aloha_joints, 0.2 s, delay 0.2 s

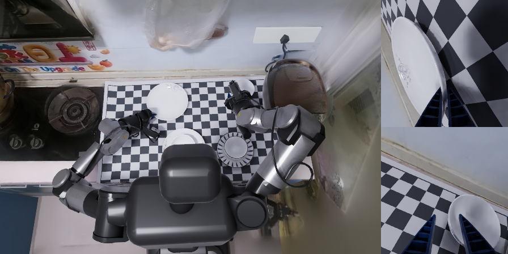R joints 59 -155 -31 -114 9 37 37, 534 -254 104, 80 12 -59, 33 -91 26, 36. L joints -26 54 -30 -107 -119 -43 9, 468 145 25, 52 -52 -67, -48 47 -74, 7. Camera -46 -37 1206, 35 0 -94, -4 -100 -1
[-0.447, 0.946, -0.518, -1.864, -2.079, -0.748, 0.149, 0.07, 1.037, -2.701, -0.536, -1.986, 0.153, 0.643, 0.649, 0.35]

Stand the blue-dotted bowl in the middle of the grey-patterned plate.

[-0.446, 0.989, -0.491, -1.916, -2.060, -0.776, 0.119, 0.00, 1.133, -2.722, -0.574, -1.898, 0.212, 0.628, 0.688, 0.36]
